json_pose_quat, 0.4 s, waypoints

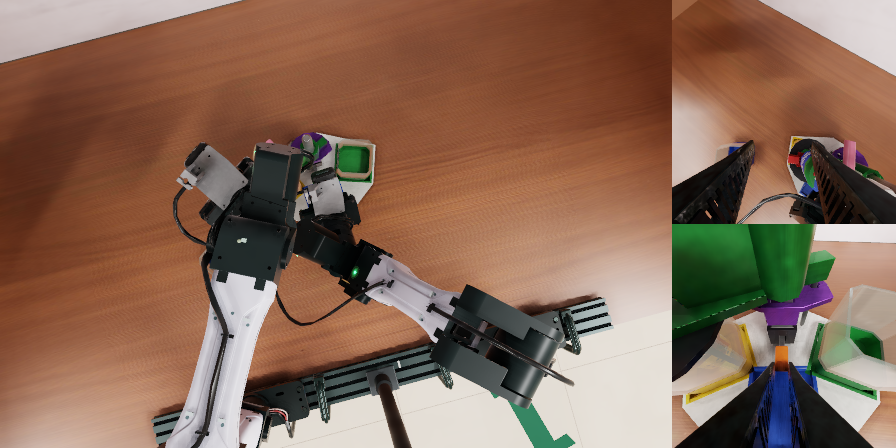R 375 19 32, 80 3 -59, 4 -100 1, 14. L 389 157 196, 50 37 -78, 58 -81 -1, 59. Camera 263 22 888, 4 -1 -100, -26 -97 0
{"right": {"position": [0.375, 0.019, 0.032], "rotation": [0.005, -0.893, -0.019, -0.450], "gripper": 0.014}, "left": {"position": [0.389, 0.157, 0.196], "rotation": [0.103, -0.899, -0.288, -0.312], "gripper": 0.059}}

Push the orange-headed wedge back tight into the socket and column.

{"right": {"position": [0.370, 0.016, 0.039], "rotation": [0.005, -0.888, -0.004, -0.459], "gripper": 0.026}, "left": {"position": [0.393, 0.134, 0.258], "rotation": [0.044, -0.946, -0.096, -0.308], "gripper": 0.060}}
